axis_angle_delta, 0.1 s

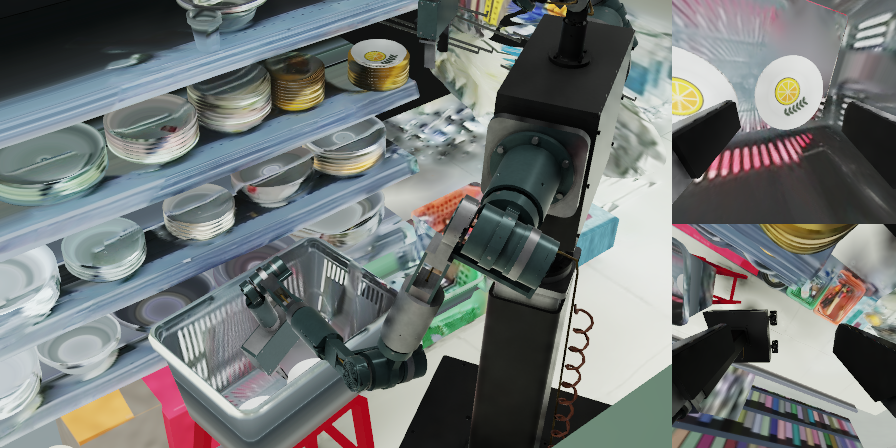R 356 -429 114, -3 0 -100, 0 -100 0, 80. L 442 159 -342, -13 -38 -92, -29 -87 40, 80. Camera -203 1415 1086, 32 -73 -61, -92 -40 0

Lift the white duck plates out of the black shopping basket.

right position: 0.0 0.0 0.0; rotation: 0.75 -0.66 -0.02 0.1
left position: -0.9 1.2 -3.6; rotation: -0.93 0.13 -0.34 0.7
